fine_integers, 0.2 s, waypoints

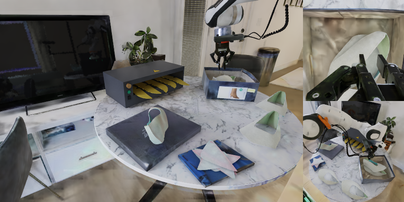R 627 -317 175, -20 6 -98, 75 65 -11, 26. Camera 144 627 445, 69 -56 -45, -64 -77 -2
62699,-31662,17531,-12351,-26616,430,2630

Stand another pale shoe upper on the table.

65896,-30929,16331,-12550,-26226,299,2658
